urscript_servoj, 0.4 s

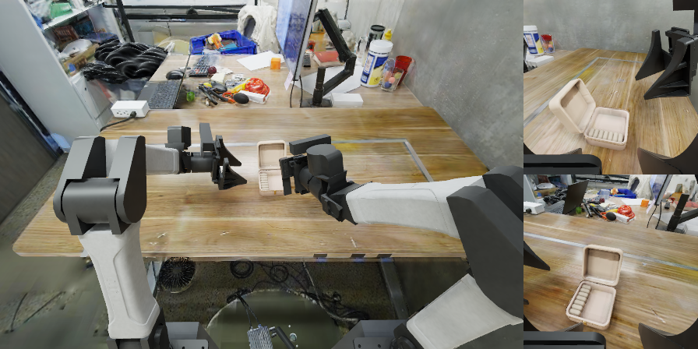R joints 28 92 45 23 11 3, 405 -65 104, 88 26 -40, 29 -96 2, 74. L joints 0 116 71 1 70 41, 444 100 89, 24 -94 -23, -97 -26 2, 74. Camera -74 30 620, 69 1 -72, -1 -100 -2
servoj([0.4972, 1.6068, 0.7889, 0.4010, 0.1924, 0.0580]) # right
rq_move(0) # right
servoj([0.0053, 2.0320, 1.2469, 0.0152, 1.2258, 0.7169]) # left
rq_move(0) # left

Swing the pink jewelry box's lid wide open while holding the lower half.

servoj([0.4798, 1.5178, 0.7914, 0.2159, 0.1589, 0.0846]) # right
servoj([0.0412, 2.0157, 1.2568, -0.0674, 1.2557, 0.7830]) # left
rq_move(1) # left
